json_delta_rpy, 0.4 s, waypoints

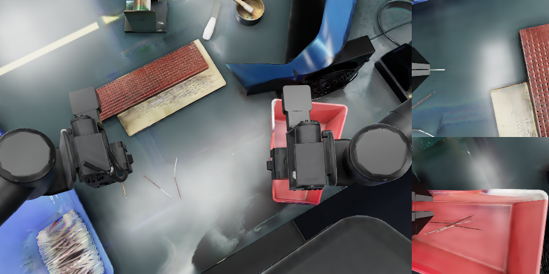R 204 -183 83, 6 -6 -100, -47 -88 2, 12. L 368 114 67, 0 0 -100, -21 -98 0, 1. Camera 161 24 836, 23 -13 -96, -49 -87 0

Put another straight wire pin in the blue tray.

{"right": {"position": {"x": 51.9, "y": 106.4, "z": 2.8}, "rotation": {"roll": 2.3, "pitch": 1.4, "yaw": 9.2}, "grip": 0.13}, "left": {"position": {"x": 55.0, "y": 117.2, "z": -2.5}, "rotation": {"roll": -0.3, "pitch": -0.4, "yaw": 11.6}, "grip": 0.00}}
